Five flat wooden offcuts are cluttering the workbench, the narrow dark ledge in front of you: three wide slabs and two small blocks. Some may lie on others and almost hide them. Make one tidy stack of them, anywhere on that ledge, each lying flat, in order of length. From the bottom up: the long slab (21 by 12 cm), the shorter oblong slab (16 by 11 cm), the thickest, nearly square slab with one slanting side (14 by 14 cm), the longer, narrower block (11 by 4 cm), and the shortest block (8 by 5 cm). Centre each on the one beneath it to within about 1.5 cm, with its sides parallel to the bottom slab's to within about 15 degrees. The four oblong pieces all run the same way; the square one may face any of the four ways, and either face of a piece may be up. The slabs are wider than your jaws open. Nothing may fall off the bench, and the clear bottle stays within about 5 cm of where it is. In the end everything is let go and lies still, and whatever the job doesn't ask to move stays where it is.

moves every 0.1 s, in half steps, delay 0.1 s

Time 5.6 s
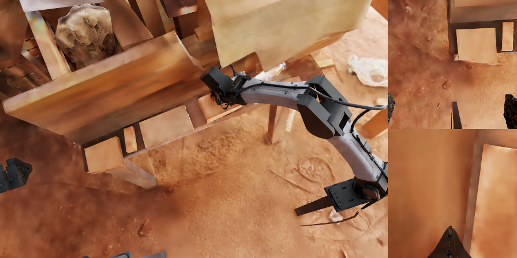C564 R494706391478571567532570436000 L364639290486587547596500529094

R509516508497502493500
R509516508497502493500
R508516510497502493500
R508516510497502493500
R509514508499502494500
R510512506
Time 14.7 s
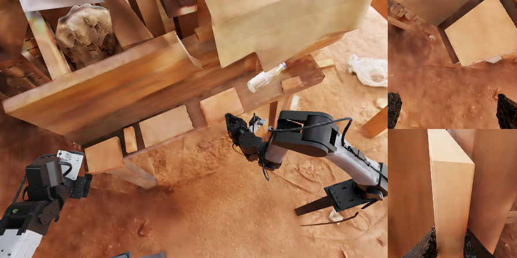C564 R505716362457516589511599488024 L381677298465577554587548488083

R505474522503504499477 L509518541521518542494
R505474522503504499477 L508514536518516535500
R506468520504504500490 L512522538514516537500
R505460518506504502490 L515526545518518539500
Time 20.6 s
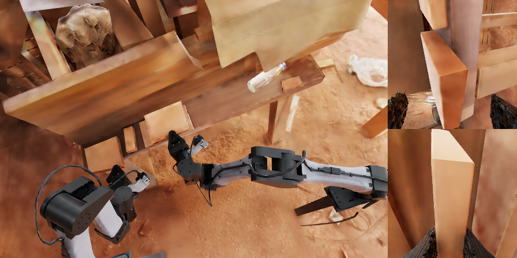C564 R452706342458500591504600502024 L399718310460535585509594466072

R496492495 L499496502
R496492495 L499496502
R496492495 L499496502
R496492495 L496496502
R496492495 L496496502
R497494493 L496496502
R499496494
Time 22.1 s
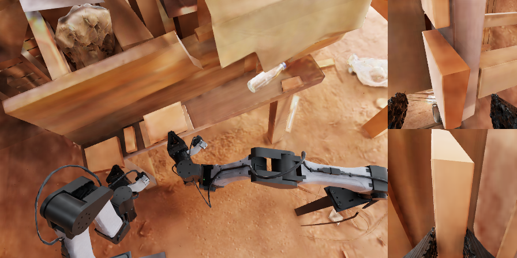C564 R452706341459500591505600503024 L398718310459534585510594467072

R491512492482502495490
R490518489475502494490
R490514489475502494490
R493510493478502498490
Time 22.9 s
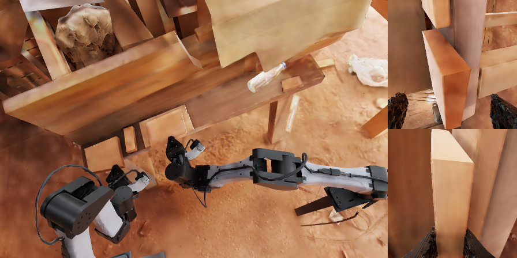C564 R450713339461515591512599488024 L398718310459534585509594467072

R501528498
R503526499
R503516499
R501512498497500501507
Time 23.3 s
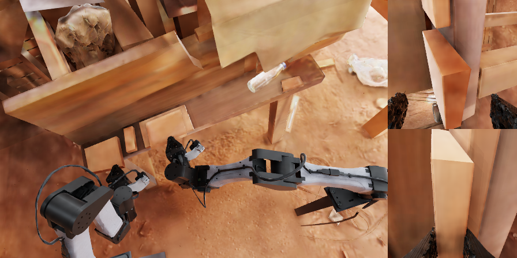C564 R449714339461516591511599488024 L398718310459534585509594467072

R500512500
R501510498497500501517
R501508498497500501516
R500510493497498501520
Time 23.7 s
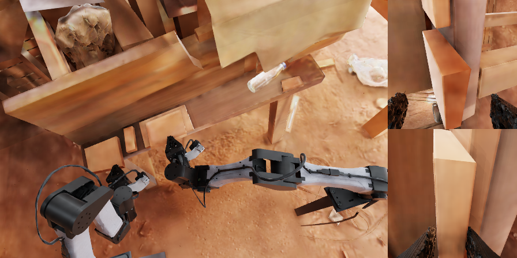C564 R449714339461515591511599488034 L398718310459534585509594467072

R498508485497498501511
R495508471497496498505
R491510461
R494508465
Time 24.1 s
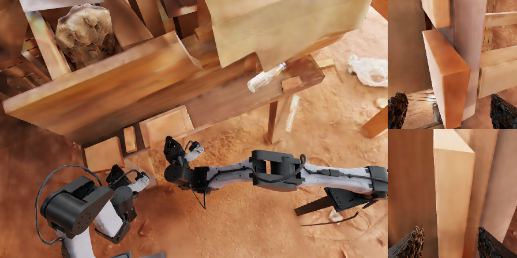C564 R448714337459515590511599488049 L398718310459534585509594467072

R498512473497498498490
R507522481497498493490
R512526489496500491494
R515528491496500491483
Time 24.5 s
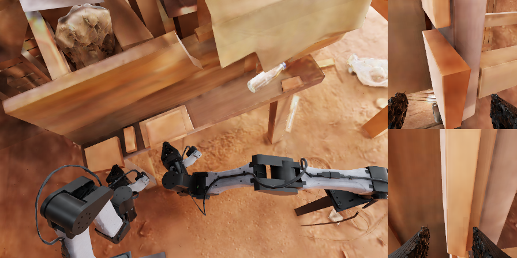C564 R446712332456515589509599488040 L398718310459534585509594467072

R519528493497498489483
R522528499497498489484
R521522504496498491492
R514504509
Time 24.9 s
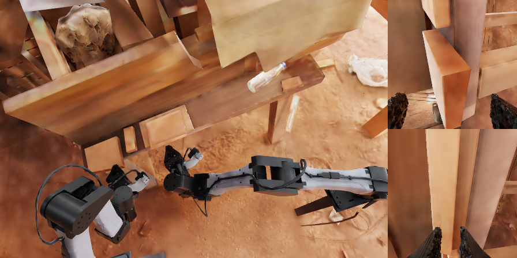C564 R448716331457517588513598488017 L398718310459534585509594467072

R509492513
R505486510
R501482506
R500480504
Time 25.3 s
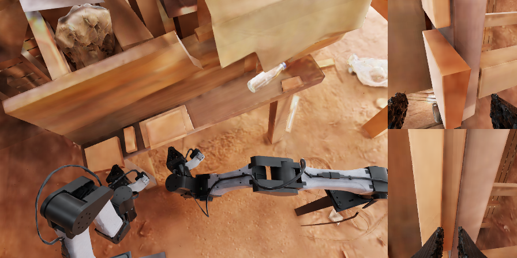C564 R449718331457518588516598488016 L398718310459534585509594467072

R500478504497496505500
R500478504497496505500
R500478504
R500478504
R500478504
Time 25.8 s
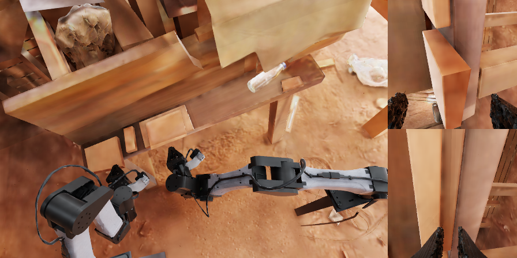C564 R449719331457518588516598488016 L398718310459534585509594467072

R497476505
R496470507498498506500
R496470507498498506500
R496470507498498506500
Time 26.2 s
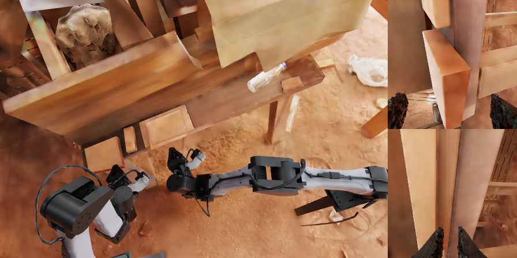C564 R449720331456519588516598487016 L398718310459534585509594467072

R496470507
R496472507
R496470510 L497504505
R497470512 L495506508
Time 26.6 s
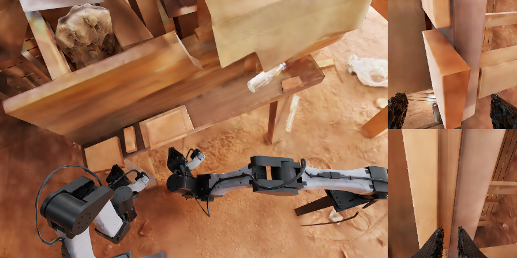C564 R449719331456519588516598487016 L398718310459534585509594467072

R498472518 L492512521
R498474525 L484514530498500499500
R496476533 L481516538
R494476539 L484516540
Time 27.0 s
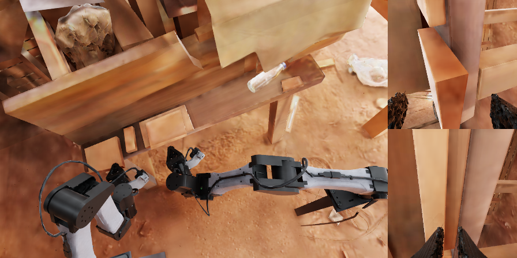C564 R449717332455518587515598487016 L396719313456533583509594467072

R489476540 L492518531497506498500
R483476542 L498514522497508498495
R479478541 L503500514497508498491
R482492540 L504494509497506498493
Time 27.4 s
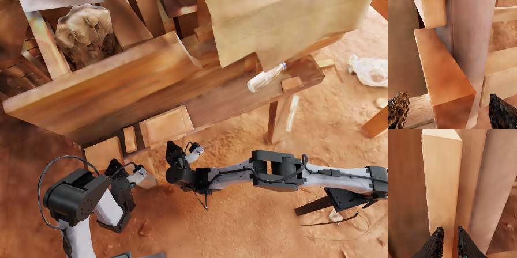C564 R447713337455517588511598487016 L394721318456534583510594467066

R490512539499500494500 L504482509497506498490
R497530536499500490500 L503470511498506499492
R503546525498500485500 L501458513499504497487
R505560515497500482500 L500456512499504497491
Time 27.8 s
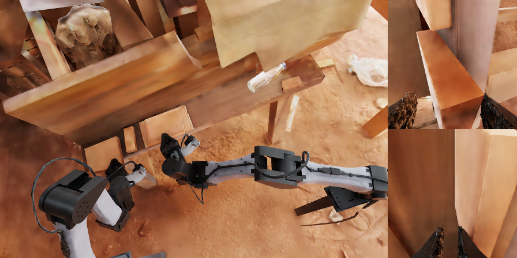C564 R445707341455514588506599487016 L394719319456534583509594467054

R504562505497498482500 L500462507497504498485
R502558497499496483500 L498466506497504498489
R496544481499494487500 L498474503496504500476
R487534464497490489500 L499480502496504500481
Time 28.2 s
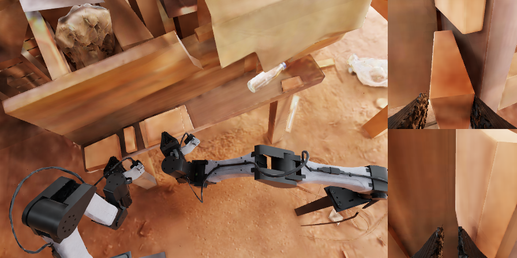C564 R445707342455514588507599487016 L394714320457534584510594467034

R497522453500490486500 L500486500497504498477
R503512443501488484500 L502488501498504499478
R535508449503490473510 L501484503501504498471
R560486465506494468510 L501480503503504499471
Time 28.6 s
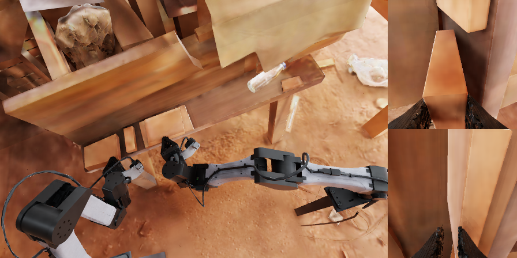C564 R446711337453517587513598488018 L394713320457535583509594466029

R549462486506498480506 L501480503503504499471
R552448497507500485510 L502466504509504501490
R564458503509502482510 L503454507514506500490
R575480505509504475505 L503446507518506502490
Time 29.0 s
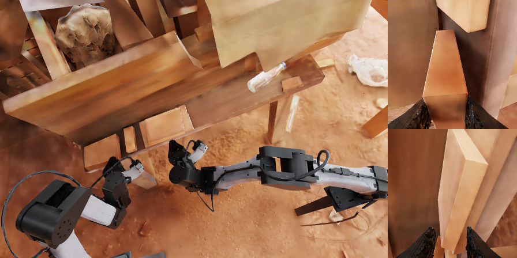C564 R454709333453522586527596490032 L394713320457535583508593465029

R581482511510504473510 L508434510523506500490
R585478516513504472510 L510422514531506500490
R588476518513504472505 L513416517534506498490
R586470525513504475510 L523418519534504498490
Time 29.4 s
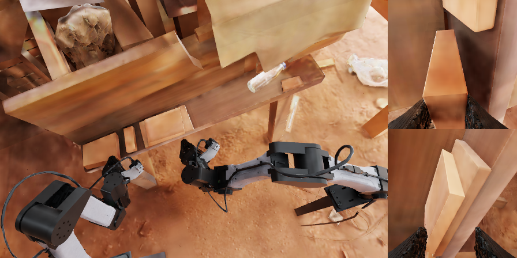C564 R467709333456527586543590494044 L394710321458531585506595468029

R587468534513504475510 L535424520532504499490
R594472542513504475506 L544428520530504498490
R569476536510504480500 L532434520527500498490
R567478533510502480511 L534438524527498498490
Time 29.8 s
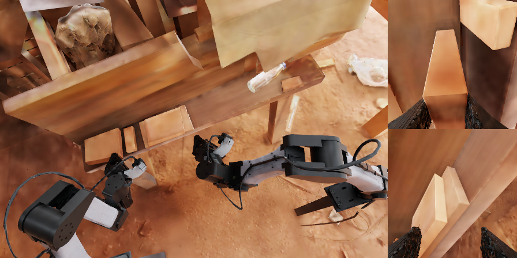C564 R480707336459529587555583498054 L399706322461525589504597474029

R571482530509500478510 L541442526525496497490
R589484532510498473505 L554448527525496497490
R565484529507498481500 L541458521520496498490
R562482529507498481511 L540468518515496498490
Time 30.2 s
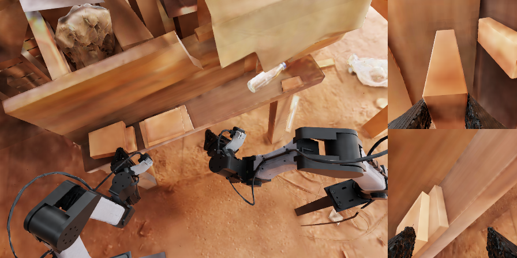C564 R494705341464530588566575502064 L408701326462517591503598483029

R564484526507496478511 L542470519515494498490
R583488529508496472506 L556472523515496498490
R564488526507496478500 L545478519513496499490
R561488527507496478511 L544480516512496500490
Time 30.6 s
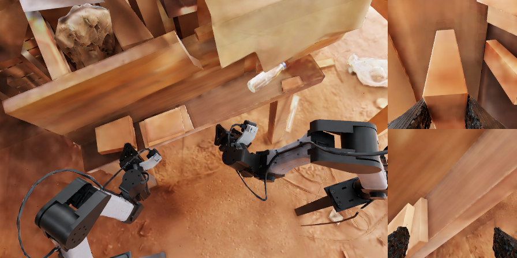C564 R503703344466531589573568504074 L414699329462513592503599487029

R565488524507494478510 L548482518512494500490
R583490529508494472505 L563482523512496500490
R564488526506496480500 L550480518510498499490
R559488526508496479508 L549482516510498499490
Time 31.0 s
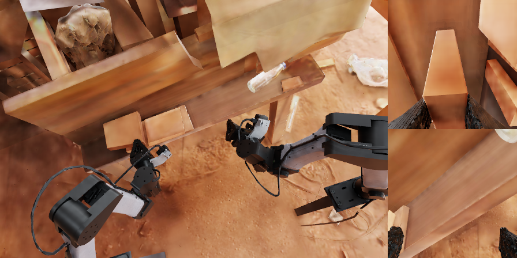C564 R515702348469532589581558507084 L423699332462509592503600491029

R562492525508494476508 L549488516507496500490
R581496529508494472500 L564492522506496502490
R562494525507496478500 L554492515
R557492526507494478500 L554494512503498502490
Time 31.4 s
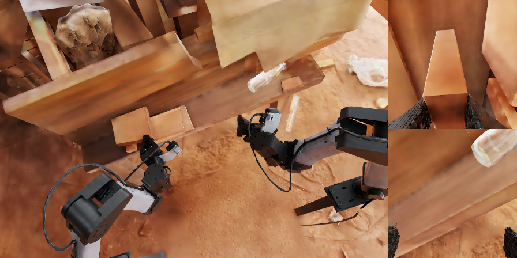C564 R526702352472533590588547510092 L432697336462506592504600495029

R560496528508492476500 L553500514
R579502536508492472500 L564504519502498504490
R558500527507494478500 L553502514
R551496525508492479500 L549504512
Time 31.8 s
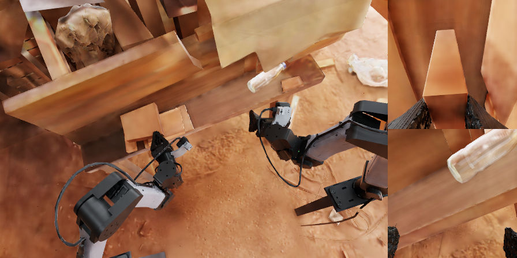C564 R537702357476535591593534512092 L441697339462503592504600498029

R552494526508490479500 L546504513
R575498535509492475500 L558504517500498504490
R556496528507494481500 L547504511
R548494525509490482500 L540508508
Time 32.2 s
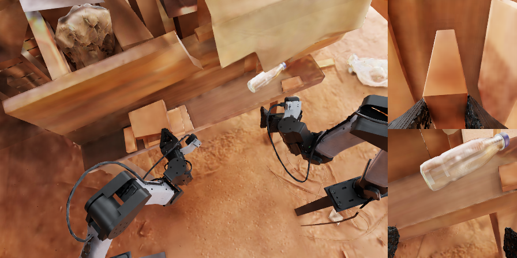C564 R550704363481536591597520513092 L449698341462502593504600500029

R550494526510488480500 L532508509497498505490
R570498535512490474500 L535508515
R551494527510492480500 L531506510
R542496527510488480500 L527506505
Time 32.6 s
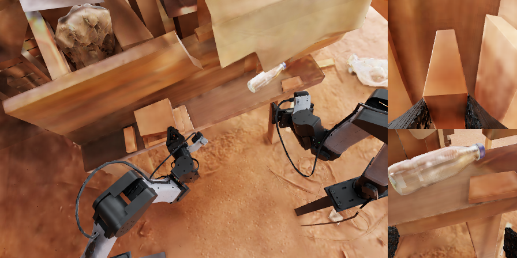C564 R560704368484535592599508514092 L453699343461501592504600500029

R541502526507488481500 L519506503
R550510529506490480500 L518506505
R534514517503490483500 L517504503
R518516516503488488500 L516502501
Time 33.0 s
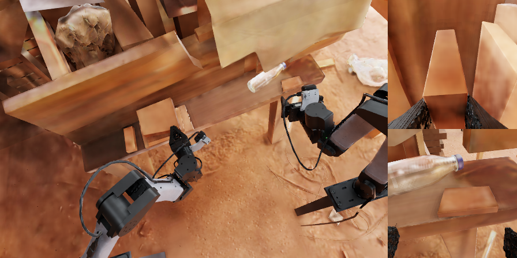C564 R567703373486533593599500515092 L454700344461502592503600500029

R511516516503490492500 L514500500
R513518520500492496500 L512500500
R509514520501494498500 L512500500
R499506521504494500500 L512500500
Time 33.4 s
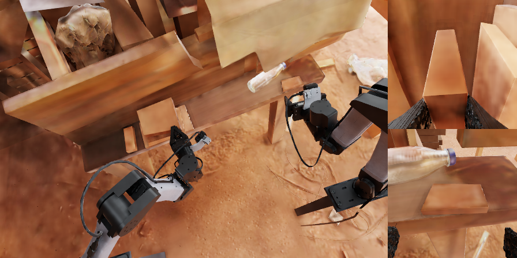C564 R571706375485535593598494518092 L455700344461502592503600500029

R493502522505494503500 L512500500
R491500525505496503500 L512500500
R493498526504496505500 L512500500
R491500525504496505500 L507502500
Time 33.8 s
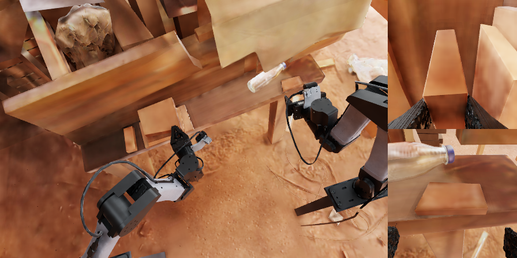C564 R571708377484535593598493519092 L456700344461502592503600499029

R493502522
R492502516
R494500513
R494498510
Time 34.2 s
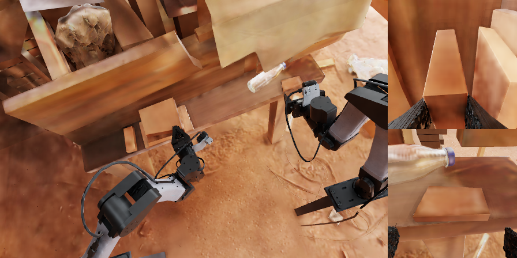C564 R571708379483535592598493520092 L456700344461502592502600499029

R496498510
R496498510
R496498510
R496498510
R496498510
R496498507
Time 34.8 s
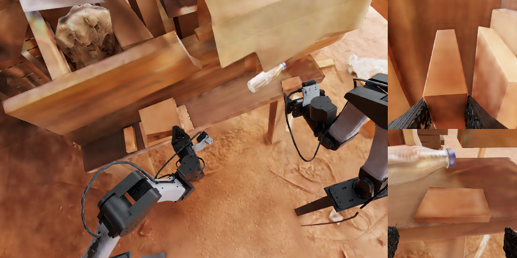C564 R570708380483534592598494520092 L456700344461502592502600499029

R497498505
hold
hold
hold
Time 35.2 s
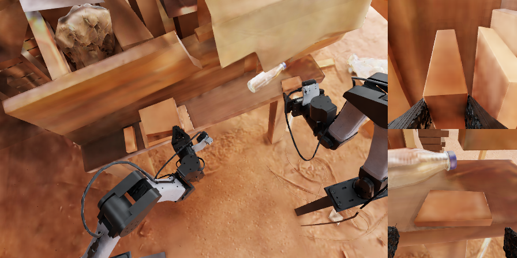C564 R570708380482533593598494521092 L456700344461502592502600499029

hold
hold
hold
hold
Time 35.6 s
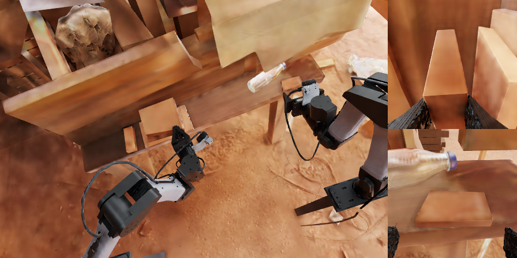C564 R570708380482533593598494521092 L456700344461502592502600499029

R501504503 L499504497
R500506507 L499508497497500501490
R501512513 L500518493493500503490
R500514519 L499528487491500504490
R498516522 L499536487492500502490
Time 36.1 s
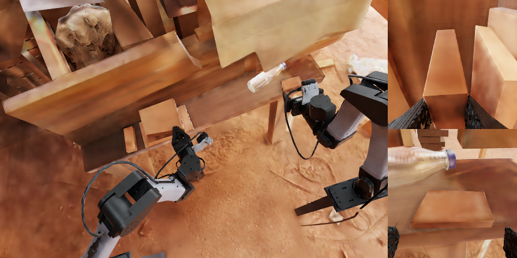C564 R570709382483533593598495520092 L456701344461503592500600497029

R496516526 L501542487
R495512527 L500544488
R494512529 L502540489
R495510527 L501522491
